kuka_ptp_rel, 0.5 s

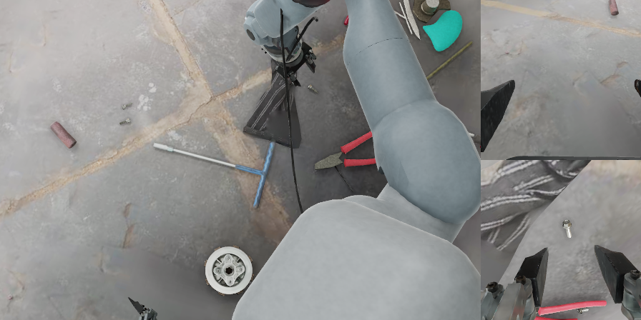R joints 19 53 -135 67 155 -33 15, 300 -490 81, -31 -18 -94, -17 -96 24, 45. L joints 113 -75 -30 -122 -10 15 1, 304 211 234, 81 -12 -58, -14 -99 1, 101. Camera 109 41 1453, 14 -19 -97, -81 -59 0

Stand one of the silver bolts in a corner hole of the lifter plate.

R: PTP_REL {A1 -4.08, A2 1.22, A3 0.38, A4 -2.64, A5 -4.07, A6 1.54, A7 -2.77}
R: GRIP(37.4)
